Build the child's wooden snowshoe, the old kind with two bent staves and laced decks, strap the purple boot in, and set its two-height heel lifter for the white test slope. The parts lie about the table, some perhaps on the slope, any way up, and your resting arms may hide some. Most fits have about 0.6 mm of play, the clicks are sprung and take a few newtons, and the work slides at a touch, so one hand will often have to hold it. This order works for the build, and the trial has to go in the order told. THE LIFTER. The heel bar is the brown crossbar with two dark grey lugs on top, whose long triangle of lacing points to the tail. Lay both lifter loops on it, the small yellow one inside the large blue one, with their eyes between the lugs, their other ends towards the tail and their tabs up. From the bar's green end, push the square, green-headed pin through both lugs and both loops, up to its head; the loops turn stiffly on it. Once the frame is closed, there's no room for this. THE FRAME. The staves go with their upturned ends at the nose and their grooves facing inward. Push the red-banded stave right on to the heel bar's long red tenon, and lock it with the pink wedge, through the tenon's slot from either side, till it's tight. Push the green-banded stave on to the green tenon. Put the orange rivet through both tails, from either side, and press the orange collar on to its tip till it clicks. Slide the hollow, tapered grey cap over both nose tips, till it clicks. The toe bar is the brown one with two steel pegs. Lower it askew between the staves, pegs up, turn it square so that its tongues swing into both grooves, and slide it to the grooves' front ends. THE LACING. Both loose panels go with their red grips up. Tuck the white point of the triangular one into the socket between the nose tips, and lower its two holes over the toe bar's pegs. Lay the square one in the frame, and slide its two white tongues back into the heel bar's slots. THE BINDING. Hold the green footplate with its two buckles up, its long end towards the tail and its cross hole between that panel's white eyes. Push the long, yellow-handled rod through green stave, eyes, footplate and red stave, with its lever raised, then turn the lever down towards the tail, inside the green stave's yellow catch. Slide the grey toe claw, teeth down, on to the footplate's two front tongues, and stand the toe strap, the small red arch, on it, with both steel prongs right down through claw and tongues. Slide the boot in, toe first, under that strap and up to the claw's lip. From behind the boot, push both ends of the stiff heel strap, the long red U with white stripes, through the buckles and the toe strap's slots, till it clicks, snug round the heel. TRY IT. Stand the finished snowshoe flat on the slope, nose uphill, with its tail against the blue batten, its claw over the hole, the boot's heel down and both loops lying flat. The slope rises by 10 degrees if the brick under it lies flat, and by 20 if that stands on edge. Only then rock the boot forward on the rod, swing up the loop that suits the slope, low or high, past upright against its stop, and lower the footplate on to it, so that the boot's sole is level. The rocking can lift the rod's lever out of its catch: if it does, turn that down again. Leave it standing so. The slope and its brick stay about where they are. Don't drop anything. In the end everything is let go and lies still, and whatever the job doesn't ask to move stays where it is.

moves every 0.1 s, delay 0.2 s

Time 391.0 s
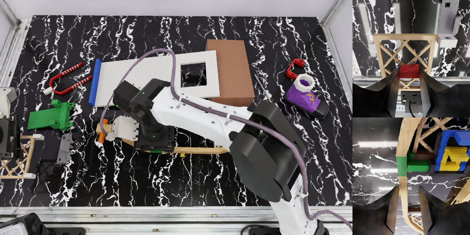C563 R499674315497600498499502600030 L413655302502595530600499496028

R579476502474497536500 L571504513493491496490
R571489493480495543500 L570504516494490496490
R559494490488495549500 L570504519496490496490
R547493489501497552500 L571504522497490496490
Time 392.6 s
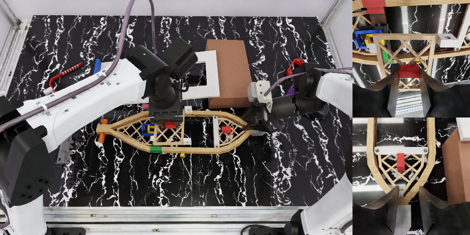C563 R550669329417555504502496600030 L504662327517597517599483497028

R493497491496501505500 L506512507
R496497494497501504500 L502508502
R498498496497500502500 L501507502
R499498498 L501508502
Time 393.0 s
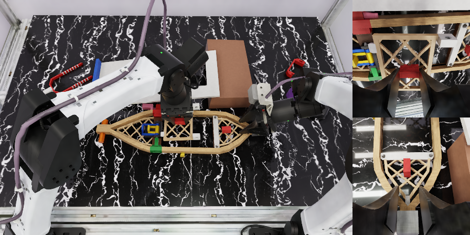C563 R548669326414551502503500600030 L507665330517597517599483498028

L501507502
L501508502
R501500503 L501507502
R501500503 L501505502
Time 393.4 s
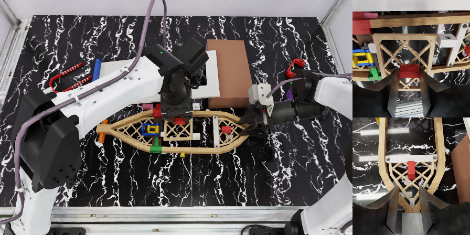C563 R548668325413549501503502600030 L507666330516597517599484499028

R501500503 L500502501
R501499503
R501499503
R501499503
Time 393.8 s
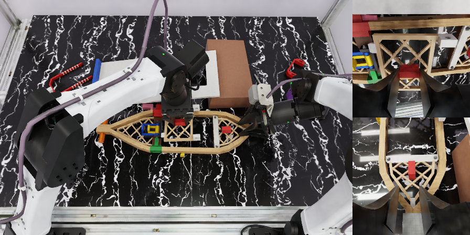C563 R548669325413549501503503600030 L508668330516597516599484499028

R501499503
R501499503
hold
hold
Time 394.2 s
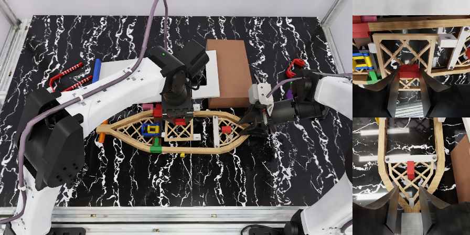C563 R548668325413549501503502600030 L508668330516597517599484499028

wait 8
R492505500
R484509500501499500500
R481510500
R482512498
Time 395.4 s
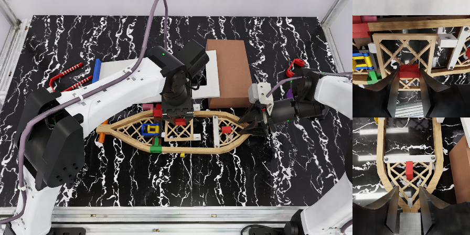C563 R547668326413550501501500600030 L508668330516597517599484499028

R486512497
R488510498498502502500
R489509498498502502500
R490507498498502502500
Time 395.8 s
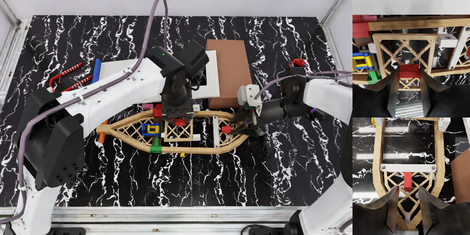C563 R542671327414550500500499600030 L508668330516597516599484499028

R490509496498502502500
R490509495497502502500
R490509494498502502500
R492507495498502502500
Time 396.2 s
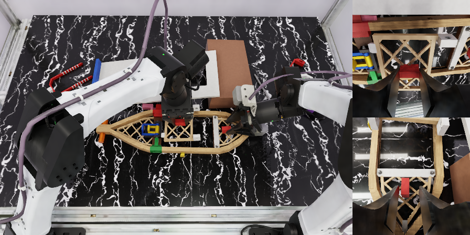C563 R539672327414550501500499600030 L508668330516597516599484499028

R494506495498501502500
R497503496
R498503495
R498503495498501502500
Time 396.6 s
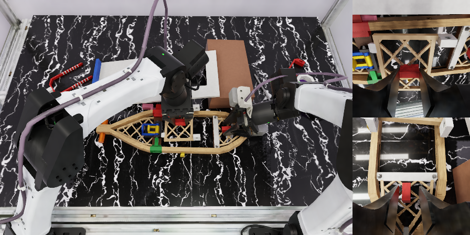C563 R538673327414550501500499600030 L508667330516597517599484499028

R498503495
R498503495
R498502496
R498500497
R499500498
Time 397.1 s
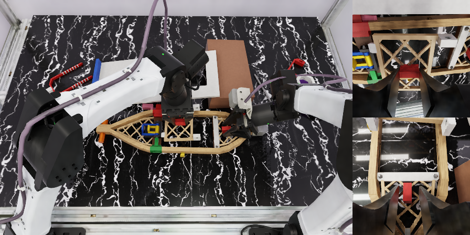C563 R538674327413550501501500600030 L508667330516597517599484499028

R499499498
R499499498
hold
hold
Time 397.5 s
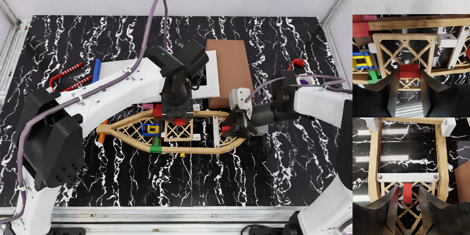C563 R537674326413549501501500600030 L508667330516597517599484499028

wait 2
R500500499500500499471
R500499499500500499471
R501500499499500499482
R503502500499500498488
R503502500499500498488
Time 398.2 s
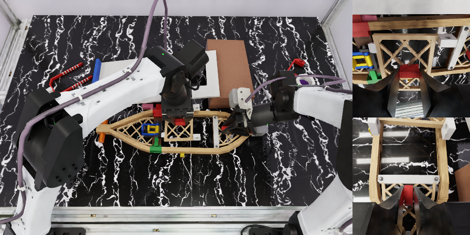C563 R537674326412547501501500600013 L508667330516597517599484499028

R502502500499500498488
R502502500
R502502500
R502502500
R502502500
R502502500
R502502500
R502502500
R502502500
R501502500
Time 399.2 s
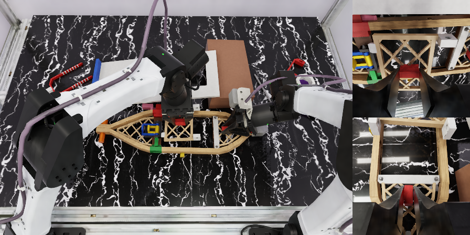C563 R537674326412548500501500600013 L508667330516597517599484499028

R501502500
R501502501
R501502500
R501502501
hold
L500503499
L501505497499500500490
L501507497
L503507497
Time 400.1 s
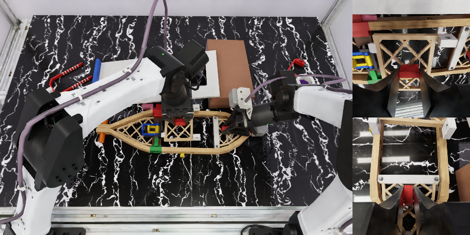C563 R537674326412548500501501600013 L507668330516597516599484499028

L504508497499499499490
L505508497
L506504498
L506503499
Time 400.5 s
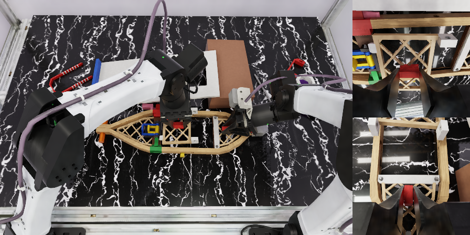C563 R537674326412548500501501600013 L506670328514598515599486500028

L507501500
L507500500
L507500500
L506501499
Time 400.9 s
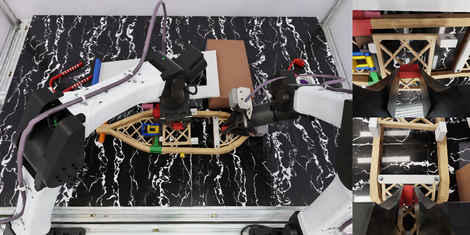C563 R537674326412548500501501600013 L506671328514598515599486500028

L505501499
L503501499
hold
hold
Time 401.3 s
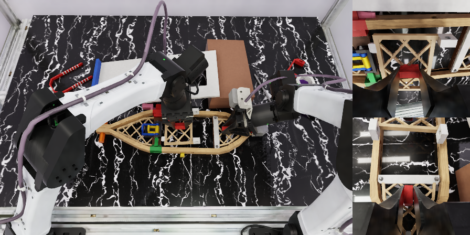C563 R537674326412548500501501600013 L508671328516598515599484500028

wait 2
R501501500 L499502499
R501501499 L500502498
L500507498
L501510499
L501509500
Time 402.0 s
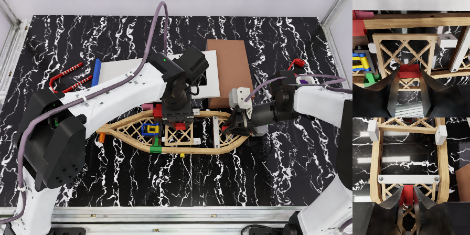C563 R537674326412548500501501600013 L508671328516598515599484500028

L501506501
L502504505
L501503507
L501506505505500500490
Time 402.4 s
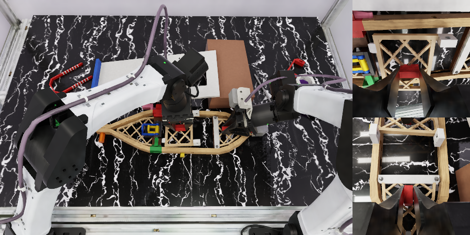C563 R537674326412548500501501600013 L508673328516597515599484500028

L501509503511500500490
L501513502511500503490
L501508502509501506490
L501510502506500510490
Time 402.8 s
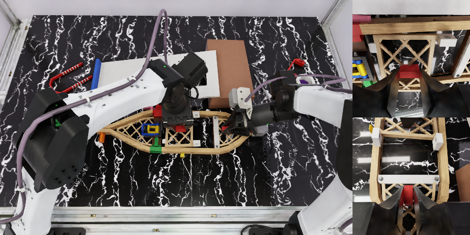C563 R537674326412548500501501600013 L508675328518596520598482499028

L500513503503500511490
L500516503502499512490
L499518502501499512490
L499518502501498511490
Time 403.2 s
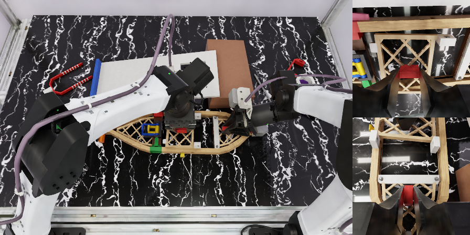C563 R537674326412548500501501600013 L509675327511596524599489497028

L498517502501498508490
L498516502500498506490
L498516502500498505490
L499516502500498504490
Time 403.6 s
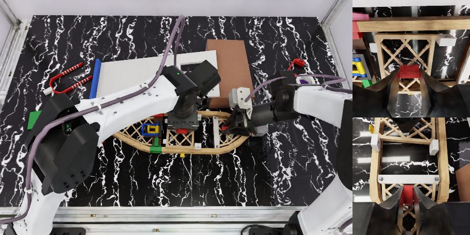C563 R537674326412548500501501600013 L509676327506597525600495496028

L499516502500499504490
L499515502500499504490
L499515502500499504490
L499515502500499504490
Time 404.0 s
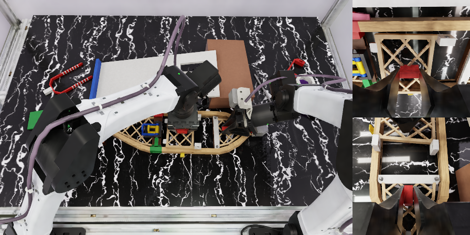C563 R537674326412548500501501600013 L509676327505597525600495497028

L499515502500499503490
L499514502
L499514502
L499510501
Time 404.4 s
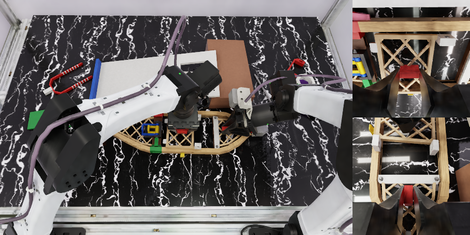C563 R537674326412548500501501600013 L509676327504597525600496497028

L499505501
L499500501500500501490
L499496500
L499491500
L499487499500500500490
L499487499
L500488500
L500488501
L501488501
L501489501
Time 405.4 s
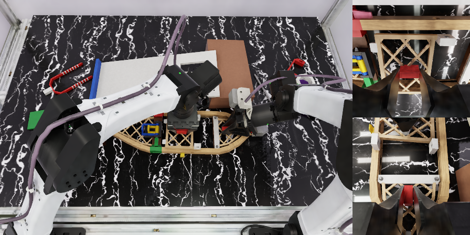C563 R537674326412548500501501600013 L509675327504597524600497498028

L501489501
L501490501
L501492501
L500494500
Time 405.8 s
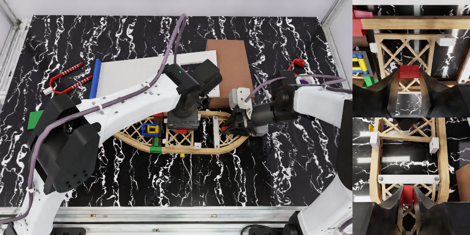C563 R537674326412548500501501600013 L509674327504597524600497498028

L500495500
L500496500
L500496501
L501496501
